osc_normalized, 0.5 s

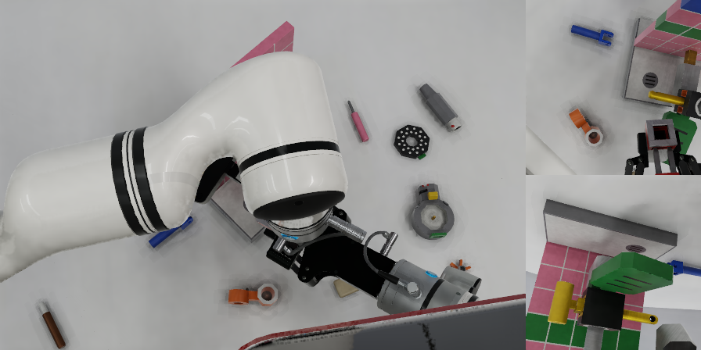R 294 0 144, 65 70 -29, -75 64 -17, 24. L 271 -14 190, 12 -11 -99, 75 -64 16, 19. Camera 100 55 831, 35 -6 -93, -16 -99 0

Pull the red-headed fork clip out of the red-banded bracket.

[0.000, 0.000, 0.000, 0.000, 0.000, 0.000, 1.00, -0.020, -0.019, 0.016, 0.000, 0.000, 0.000, 1.00]
